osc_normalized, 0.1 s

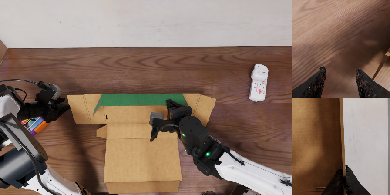R 319 -37 195, 92 30 -26, 29 -5 96, 3. L 359 369 119, 52 -57 -63, -72 -69 3, 40. Camera -13 41 818, 50 1 -87, 0 -100 -1

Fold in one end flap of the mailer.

[-0.070, -0.003, -0.011, -0.006, -0.097, 0.006, 1.00, 0.000, 0.000, 0.000, 0.000, 0.000, 0.000, 0.13]
